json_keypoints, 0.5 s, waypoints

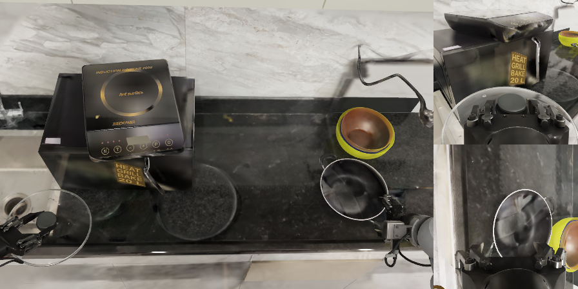R 438 -536 167, 53 3 -85, 85 -1 53, 86. L 416 384 208, 70 -58 -43, -64 -77 0, 52. Camera 3 -1 1250, 53 -6 -85, -3 -100 5
{"right": {"points": [374.5, -540.0, 269.1, 392.5, -535.6, 139.2, 482.9, -536.6, 195.2]}, "left": {"points": [332.8, 452.9, 259.1, 393.2, 355.9, 207.7, 439.4, 411.6, 207.8]}}

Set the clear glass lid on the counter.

{"right": {"points": [374.5, -540.0, 269.0, 391.9, -535.6, 138.7, 483.4, -536.7, 195.3]}, "left": {"points": [348.2, 405.4, 143.8, 432.5, 327.2, 100.2, 458.4, 374.4, 98.7]}}
